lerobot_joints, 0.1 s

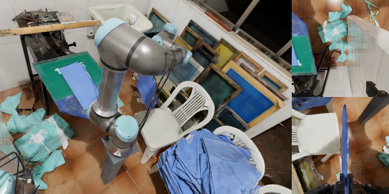R joints 24 -85 109 -113 -90 -52, 319 -649 184, 0 0 -100, 25 97 0, 9. L joints 43 -125 110 -94 -69 -45, 377 180 422, 46 3 -89, -3 100 2, 87. Camera -252 43 937, 40 -51 -76, -53 -80 26
{"right_j1.pos": 23.6, "right_j2.pos": -85.3, "right_j3.pos": 108.6, "right_j4.pos": -113.1, "right_j5.pos": -90.1, "right_j6.pos": -51.7, "right_grip.pos": 11, "left_j1.pos": 43.1, "left_j2.pos": -125.2, "left_j3.pos": 110.4, "left_j4.pos": -93.8, "left_j5.pos": -69.4, "left_j6.pos": -44.5, "left_grip.pos": 100}

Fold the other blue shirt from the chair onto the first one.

{"right_j1.pos": 34.1, "right_j2.pos": -85.1, "right_j3.pos": 100.8, "right_j4.pos": -105.8, "right_j5.pos": -89.9, "right_j6.pos": -56.7, "right_grip.pos": 0, "left_j1.pos": 43.1, "left_j2.pos": -125.2, "left_j3.pos": 110.4, "left_j4.pos": -93.8, "left_j5.pos": -69.4, "left_j6.pos": -44.5, "left_grip.pos": 100}
